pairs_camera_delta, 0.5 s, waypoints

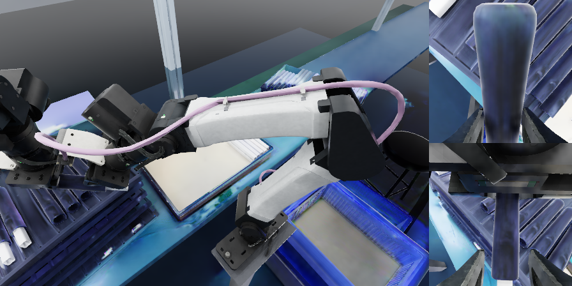R -254 62 480, -79 38 48, -8 -84 54, 36. L -341 75 494, -20 54 82, -5 -84 54, 30. Camera 755, 1 -68 -73

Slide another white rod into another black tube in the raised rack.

R: position x=+69 y=+41 z=+65 rotation rx=-0.7 ry=+14.8 rz=-7.3 grip=+1 | L: position x=-23 y=-2 z=-8 rotation rx=-1.4 ry=+3.8 rz=+4.5 grip=-30
